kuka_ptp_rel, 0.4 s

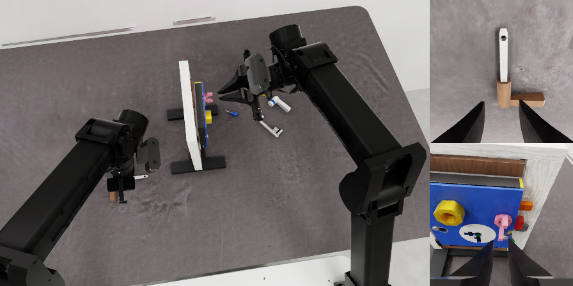R joints 10 132 121 -54 -58 -67, 485 -69 169, 6 87 -48, 100 -4 7, 13. L joints -23 116 90 -68 -17 67, 356 214 61, 3 29 -96, -100 0 -3, 34. Camera 149 -6 747, 35 -4 -94, -14 -99 -1

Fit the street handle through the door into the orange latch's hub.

R: GRIP(13.5)
L: PTP_REL {A1 0.44, A2 0.01, A3 -2.42, A4 2.91, A5 0.19, A6 0.73}
L: GRIP(34.4)
